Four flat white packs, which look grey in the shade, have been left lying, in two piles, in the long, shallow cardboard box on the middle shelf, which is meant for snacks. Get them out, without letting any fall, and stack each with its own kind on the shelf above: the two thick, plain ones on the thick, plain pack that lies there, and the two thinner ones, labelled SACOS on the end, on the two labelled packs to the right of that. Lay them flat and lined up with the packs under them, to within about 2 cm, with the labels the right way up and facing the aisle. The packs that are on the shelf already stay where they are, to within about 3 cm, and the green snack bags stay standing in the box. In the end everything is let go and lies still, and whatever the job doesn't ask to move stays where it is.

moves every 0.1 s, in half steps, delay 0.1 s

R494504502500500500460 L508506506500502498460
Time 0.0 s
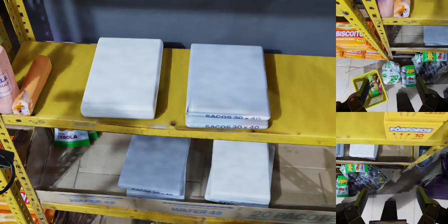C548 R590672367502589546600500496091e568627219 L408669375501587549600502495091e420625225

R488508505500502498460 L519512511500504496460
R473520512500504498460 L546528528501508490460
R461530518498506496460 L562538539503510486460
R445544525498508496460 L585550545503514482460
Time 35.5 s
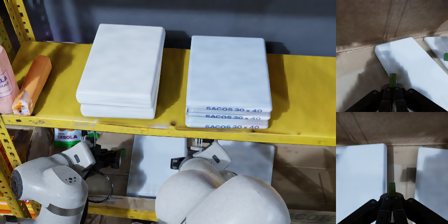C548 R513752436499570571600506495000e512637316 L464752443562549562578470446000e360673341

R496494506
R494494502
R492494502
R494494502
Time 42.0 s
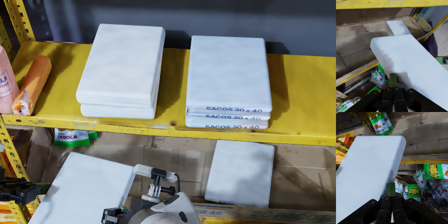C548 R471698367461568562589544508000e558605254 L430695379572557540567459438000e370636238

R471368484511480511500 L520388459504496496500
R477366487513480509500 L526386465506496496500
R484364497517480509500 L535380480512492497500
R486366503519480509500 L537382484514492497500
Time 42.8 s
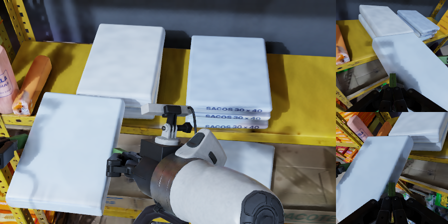C548 R475653374440545566580543542000e585604256 L433651380563542566577476442000e377646225

R504464580524488505500 L558478581522494499500
R503466586514490503500 L559480591512494501500
R503464592506494502500 L557480597502494504500
R501468592500496502500 L557480597498494504500
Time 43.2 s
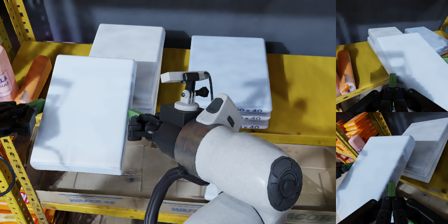C548 R481649394438538569578539549000e588601273 L439647399556535575583483446000e372631243

R501474590494496504500 L557486593492494504500
R499474590492496502500 L557488591490492505500
R498476582492498502500 L555488585490494505500
R496476576492500502500 L552488577490496505500
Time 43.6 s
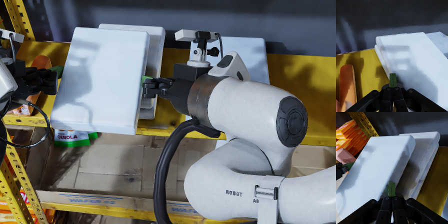C548 R487647414439542567578542546000e591602288 L444646420547542577588485455000e380613264

R494480566492500502500 L550492565490498505500
R493482562492498502500 L549494561490498505500
R491482553494498504500 L547496556492496502500
R491486549494498504500 L547498548492498502500
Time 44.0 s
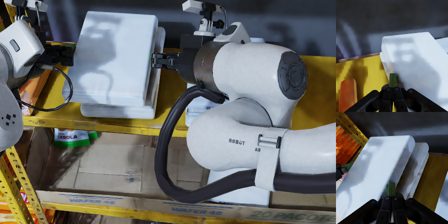C548 R490648429440546565579545541000e592603298 L448645434541549577591486460000e392604277

R488490537 L544502536494500500500
R486492531496498502500 L542506530494502500500
R481500511 L539512514
R478502499 L534518500
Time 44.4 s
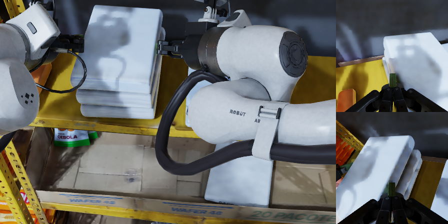C548 R492650436440549563579547539000e592605304 L450648442538553576592487463000e398601284

R475500491 L532512490
R477496491 L534506490
R477496491 L536502490
R477496491 L533502488
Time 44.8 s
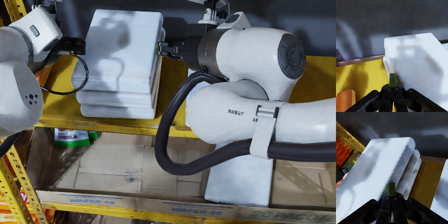C548 R492651436440548564579547539000e591605305 L450649442538552577592487463000e399601286

R477496491 L533502488
R477494489 L533502488
R477494489 L533502488
R477494489 L533502488
R477494489 L533502488
R477494489 L533502488
R477494489 L533502488
R477494489 L533502488
R477494489 L533502488
R477494489 L533502488
R477494489 L533502488
R491494486 L520502491
R505494486 L506502494
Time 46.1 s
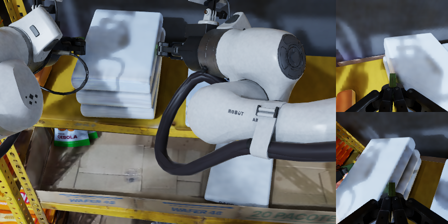C548 R492651436440548564579547539000e592605304 L450649442538552576592487463000e398601286

R509496485 L502502494
R512496493 L498500498
R512480501 L496486500
R508466502 L496474500
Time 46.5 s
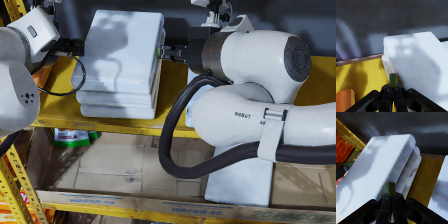C548 R493651434439548563578547540000e594605303 L449649442540552575591486461000e397602285

R507472486 L491478482498498500500
R506488470 L484494463494496500500
R503512436502498498500 L472516425490494503500
R503522416504496498500 L463528402488492503500
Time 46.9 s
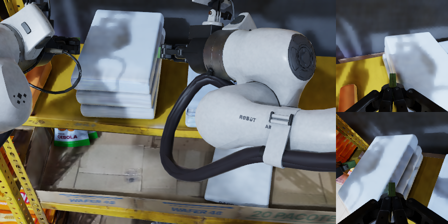C548 R493649427439549562578546541000e596604298 L447648435539555574592484464000e397603276

R503536404502496498500 L458542388488490503500
R503544406 L462550390488492503500
R501552410500500498500 L466560398486494501500
R501556412498500498500 L468564400486496501500
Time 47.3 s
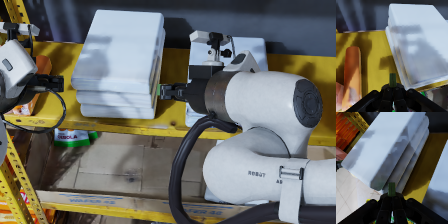C548 R492661407438551560578545543000e599604287 L439659413534563570594482471000e395608256

R508566417492504496500 L475574407486500499500
R510572419488506495500 L481582413484504495500
R512586427482512493500 L490592430483512491500
R512588435476514493500 L497598444483516487500
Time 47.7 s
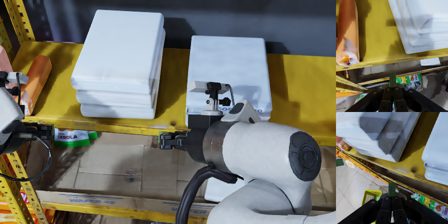C548 R493678390443560556582546535000e596603278 L434676395538571560592475470000e391616245

R517594449470518492500 L510604463483522483500
R518596459466520492500 L519606477483526481500
R526600469466518492500 L527608488481524481500
R532602470466516492500 L534610492483520485500
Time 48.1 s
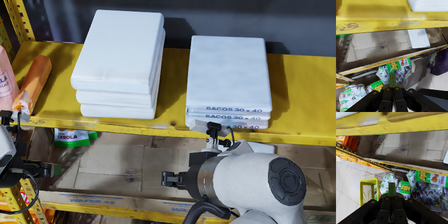C548 R498701379454577545588546512000e591601276 L438700387556572541582459460000e380617253

R547598477468510494500 L546606495485514489500
R553594483472506496500 L554604495487510491500
R566584496478502501500 L566594498490504497500
R568574502484500503500 L568584500492498500500
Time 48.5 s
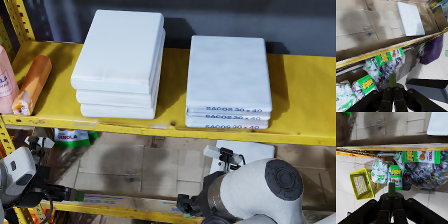C548 R510723374460587529590543496000e590601283 L449721385564572529576449459000e373615276

R567556512492498502500 L568566506496496502500
R565546518496498502500 L565556510498496502500
R564538531502498502500 L563544523
R566534536504496502500 L566540528502496500500
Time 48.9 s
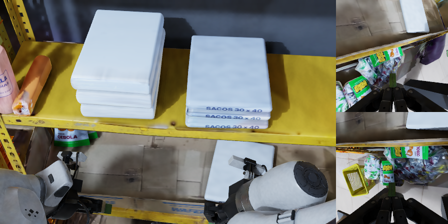C548 R524734376459588523590543496000e596603292 L463733386562574528577450462000e372617302

R569526548510496501500 L572534540504494500500
R573524556514496503500 L577532544504496500500
R582520570520496503500 L585526559506496498500
R586516577524496503500 L590522571508496498500
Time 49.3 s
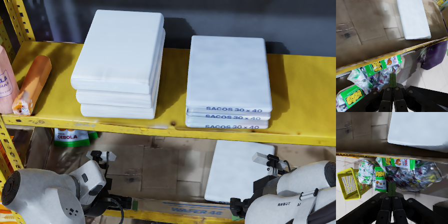C548 R540740386458585530590544503000e605609300 L479739395561573531578450462000e376626327

R587516587528498500500 L592524579512498495500
R581520588528498498500 L593526581514500495500e556578603
R571524586526500497500 L585530586514502493500
R567526584524502497500 L581534582514504493500
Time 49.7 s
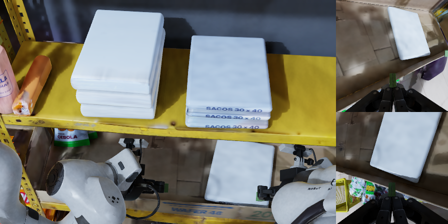C548 R557744403458579545590541512000e618619307 L498744410564567537576451458000e386640347

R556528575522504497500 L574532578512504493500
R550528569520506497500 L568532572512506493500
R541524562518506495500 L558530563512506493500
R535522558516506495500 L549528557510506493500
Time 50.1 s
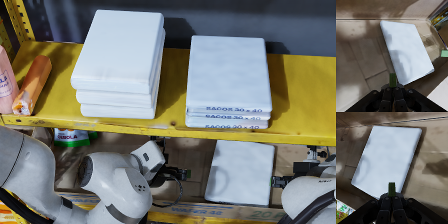C548 R568751417462573556592537514000e626630315 L513751425569561540572451451000e394655359

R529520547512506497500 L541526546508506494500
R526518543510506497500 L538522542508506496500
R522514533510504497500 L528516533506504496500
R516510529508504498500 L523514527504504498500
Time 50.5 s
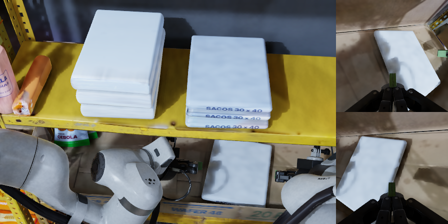C548 R573755424466570562593533514000e629638321 L520755433572556540568451446000e398665363

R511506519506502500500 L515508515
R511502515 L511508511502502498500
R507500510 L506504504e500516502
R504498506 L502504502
